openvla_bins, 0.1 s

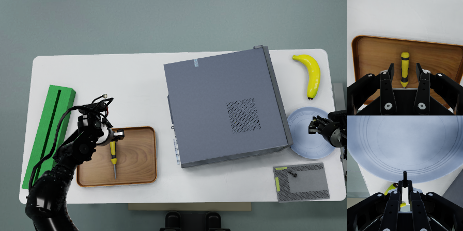R 515 15 1196, -6 -33 94, -99 15 -1, 12. L -232 89 1201, 3 21 98, 99 -16 1, 47. Camera 1252, -3 -25 -97

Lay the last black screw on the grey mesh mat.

129 128 128 128 129 128 0 128 128 128 128 128 128 138
